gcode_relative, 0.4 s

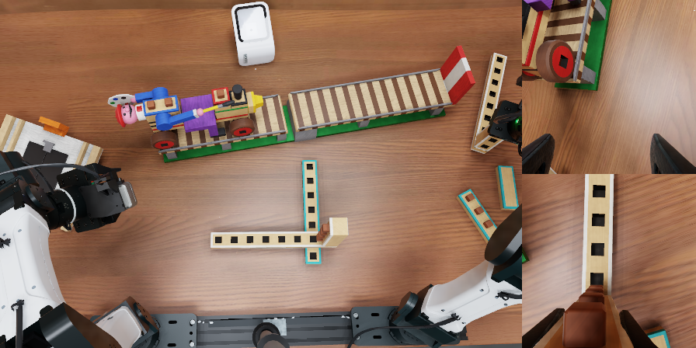R 377 -475 111, 44 -16 -88, -37 -93 -1, 31. L 253 276 152, 47 -51 -72, -88 -28 -39, 57. Camera 22 33 910, 31 -2 -95, -3 -100 1

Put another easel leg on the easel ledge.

T1 G91 G1 X-13.6 Y15.7 Z70.0 A-4.0 B0.5 C8.3 S0.0
T2 G91 G1 X0.0 Y0.0 Z0.0 A0.0 B0.0 C0.0 S57.9
